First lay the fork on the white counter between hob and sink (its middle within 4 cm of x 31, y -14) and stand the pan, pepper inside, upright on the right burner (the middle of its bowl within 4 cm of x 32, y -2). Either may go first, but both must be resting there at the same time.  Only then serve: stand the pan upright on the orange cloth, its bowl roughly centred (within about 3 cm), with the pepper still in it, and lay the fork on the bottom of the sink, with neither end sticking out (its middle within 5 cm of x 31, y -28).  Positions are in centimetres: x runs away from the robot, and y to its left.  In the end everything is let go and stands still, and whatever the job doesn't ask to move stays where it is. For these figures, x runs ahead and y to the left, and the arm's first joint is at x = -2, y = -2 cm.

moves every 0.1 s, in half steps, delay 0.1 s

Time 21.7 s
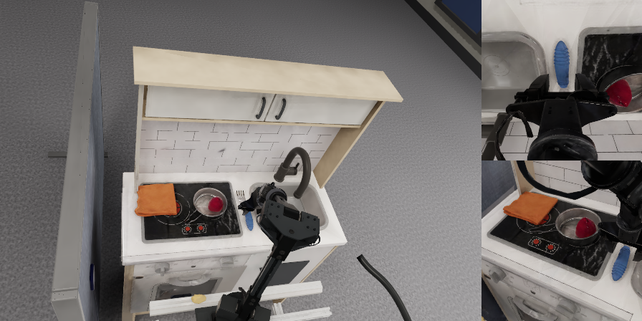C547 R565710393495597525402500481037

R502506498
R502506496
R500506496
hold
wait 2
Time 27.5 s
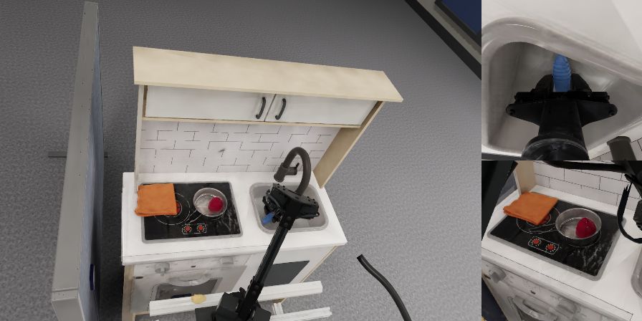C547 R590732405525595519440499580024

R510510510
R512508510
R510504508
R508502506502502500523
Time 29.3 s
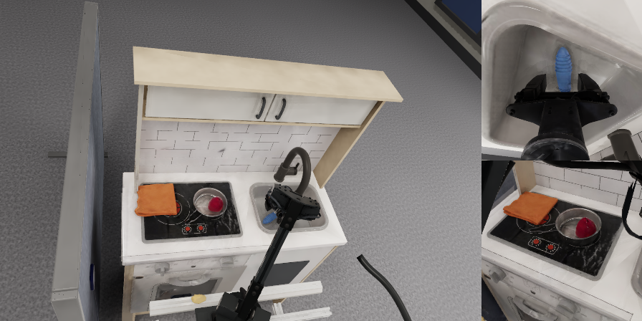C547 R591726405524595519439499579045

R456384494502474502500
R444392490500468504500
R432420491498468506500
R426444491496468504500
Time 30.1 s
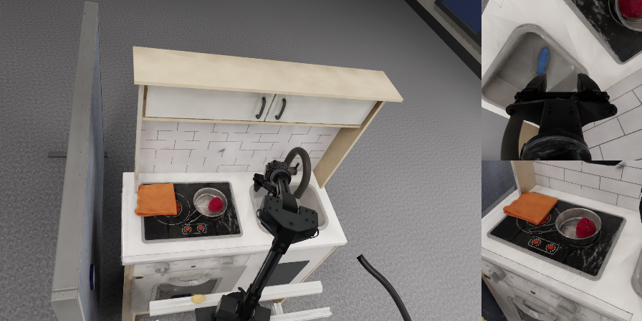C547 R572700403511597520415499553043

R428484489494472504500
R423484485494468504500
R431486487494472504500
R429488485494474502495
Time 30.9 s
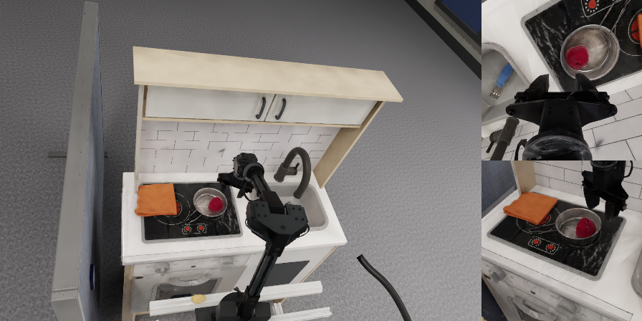C547 R545698398501600509402500519037

R432494489494472502500
R434498489494474502495
R436504489494474502495
R440508490494474500500
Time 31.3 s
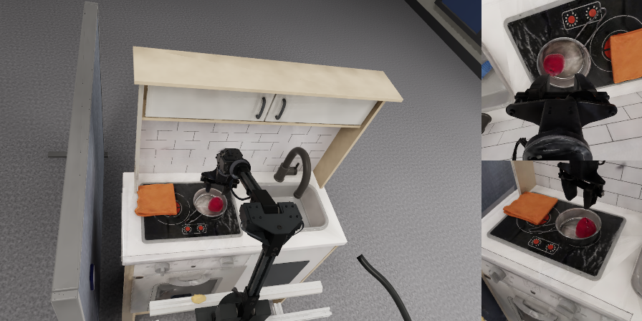C547 R533697397499600507400499502033

R454508490494480500500
R470514493496488500500
R480520493498492500500
R484520495498494500500
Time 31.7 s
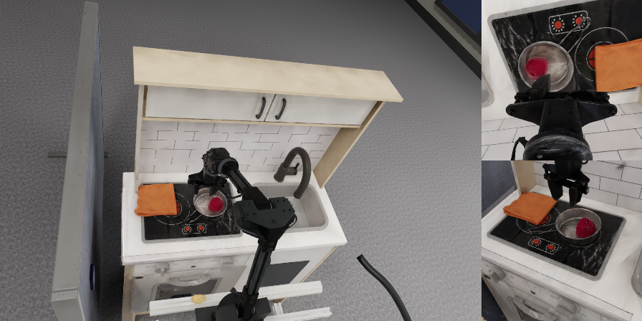C547 R528699396499600503400499494033

R484518495498494500500
R486516495500494502500
R488516494
R486514495498494500500
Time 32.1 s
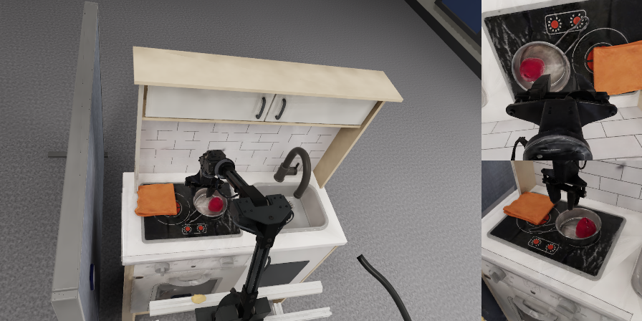C547 R526702396498600504400499492033

R488516492498494500500
R488510492
R492504494
R494502492
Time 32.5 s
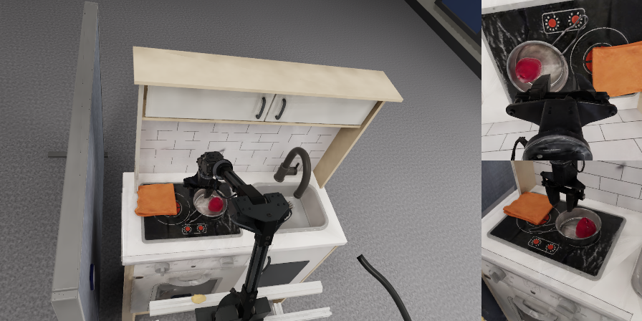C547 R526704396498600503400499491033

R494502492
R494502492
R494502492
R496502494
R496502498
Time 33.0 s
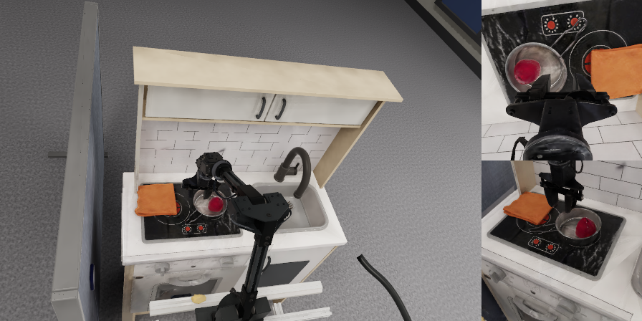C547 R525705396498600502400499490033

hold
hold
hold
R500516500
R500528500
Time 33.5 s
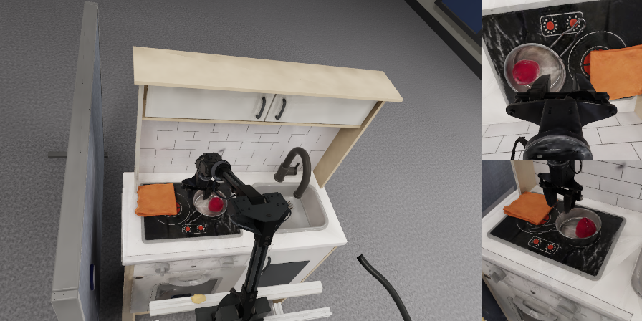C547 R524705396498600504401498490033

R502534496
R502522496
R502518498
R502518500
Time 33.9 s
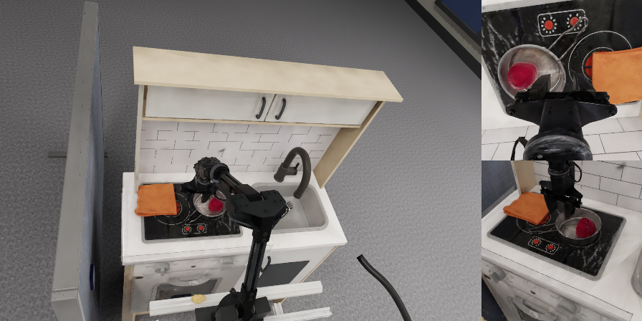C547 R524709396498600504401498490033

R502520498
R500518498
R502516498
R502518498
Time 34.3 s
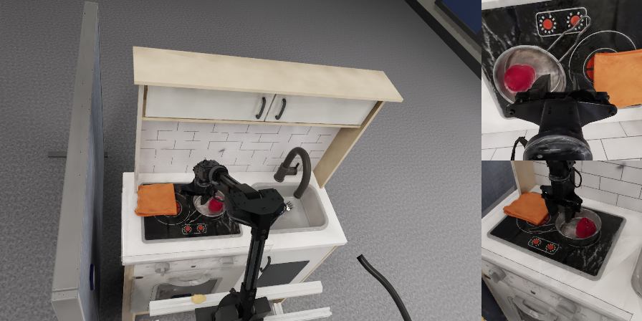C547 R524713396498600503401498490033

R500514498
R502508498498500498467
R500504498498500498467
R500504500500500500482
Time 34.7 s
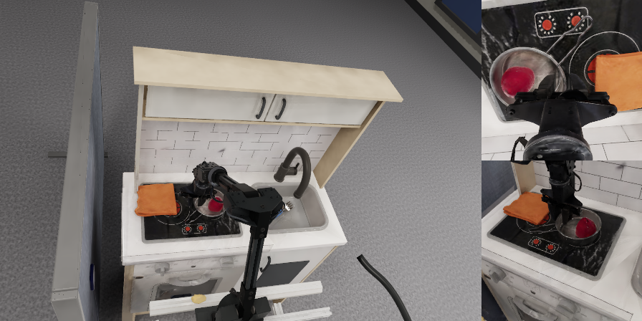C547 R524714396498600503401498490013

R502504498498500500493
R502502498498500500493
R502504498500500500493
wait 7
R492458498500496500493
R486416497500492500493
R460424494502478500493
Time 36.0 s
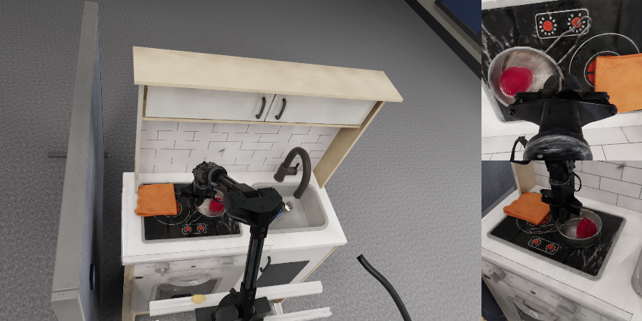C547 R525713394499600499401499488007

R432446497508464502493
R420466491506458502493
R421478487504458502493
R423484487502460502493
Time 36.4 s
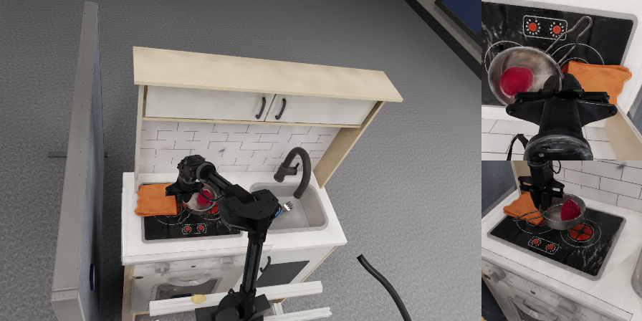C547 R513706391499600500406499465007

R425486487502460502493
R425490485502460500493
R427492485502460500493
R452488492502474502493
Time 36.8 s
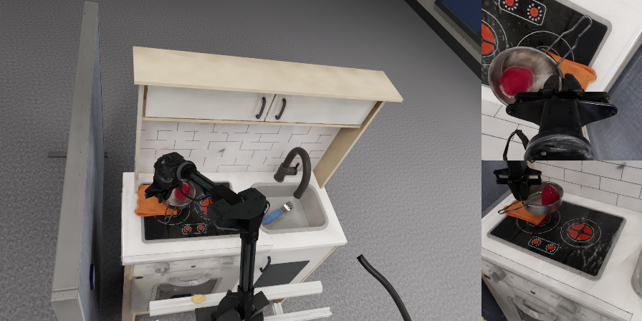C547 R497705388498600501422499437007

R464500495502482500493
R466510497502482500493
R466514497502482500493
R470506495502484500493
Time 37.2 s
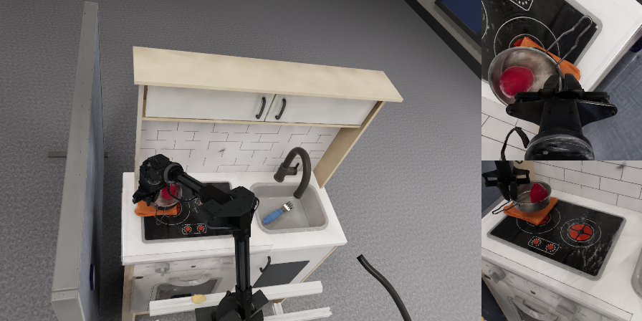C547 R492709386499600499430498428007

R482504501502492502493
R490504506
R494506508
R494506506
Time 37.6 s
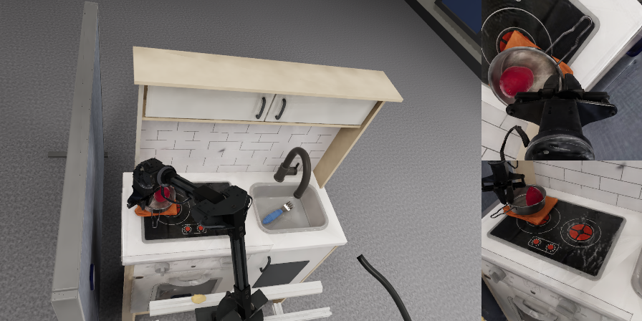C547 R490711386499600499433498426007

R494504504
R496504504
R496508504
R498504502
